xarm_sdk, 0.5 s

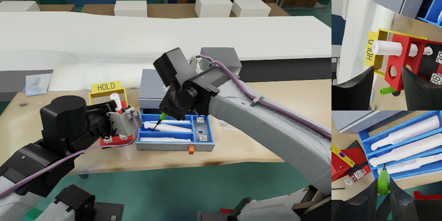R 282 3 201, 62 15 -77, -25 -89 -37, 17. L 251 179 218, 89 -28 -37, -45 -35 -82, 42. Camera -69 -6 628, 64 3 -77, 7 -100 2
right.set_servo_cartesian([281.8, 2.9, 201.0, -154.3, -30.9, -29.5])
right.set_gripper_position(163)
left.set_servo_cartesian([251.3, 178.8, 218.4, -114.3, -25.8, -96.3])
left.set_gripper_position(414)

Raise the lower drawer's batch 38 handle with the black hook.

right.set_servo_cartesian([281.6, -3.8, 211.9, -152.5, -32.7, -32.1])
right.set_gripper_position(0)
left.set_servo_cartesian([248.5, 139.7, 168.9, -114.2, -6.7, -114.9])
left.set_gripper_position(420)
